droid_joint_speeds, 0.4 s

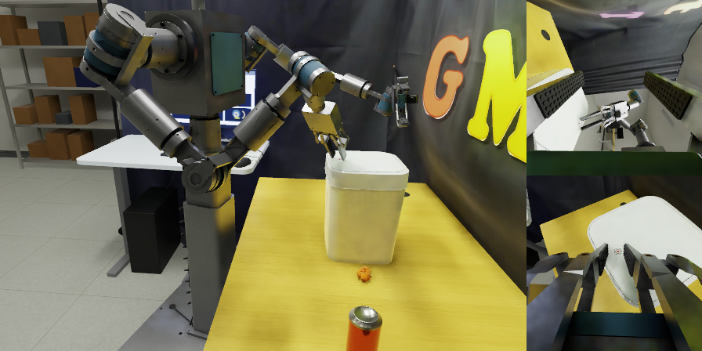R joints 140 -90 -106 -89 51 105 -33, 430 16 314, 17 65 -74, 96 -27 -2, 27. L joints -137 -59 150 -55 25 -63 -155, 602 120 446, 14 -99 -1, -11 -3 99, 93. Torso joints 131. Base. Camera 591 -1022 620, -34 88 -34, 93 36 0

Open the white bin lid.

[0.04, 0.09, 0.21, -0.34, 0.15, 0.38, 0.20, 0.22, 0.00, 0.00, 0.00, 0.00, 0.00, 0.00, 0.00, 0.01, 0.000, 0.000, 0.000, 0.002]
